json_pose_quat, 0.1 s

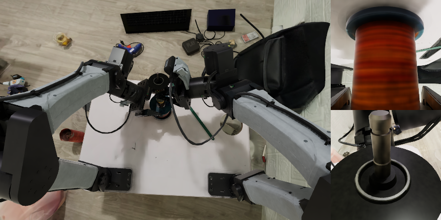R 268 38 408, 1 93 -37, 96 -11 -25, 29. L 250 40 332, -13 -77 -62, 99 -15 -2, 73. Camera 84 4 871, 26 3 -96, 5 -100 -2
{"right": {"position": [0.268, 0.038, 0.408], "rotation": [0.445, -0.663, -0.495, -0.342], "gripper": 0.029}, "left": {"position": [0.250, 0.040, 0.332], "rotation": [0.278, 0.680, 0.589, -0.336], "gripper": 0.073}}

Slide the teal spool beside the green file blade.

{"right": {"position": [0.266, 0.039, 0.400], "rotation": [0.453, -0.653, -0.501, -0.343], "gripper": 0.000}, "left": {"position": [0.250, 0.039, 0.330], "rotation": [0.277, 0.682, 0.588, -0.335], "gripper": 0.032}}
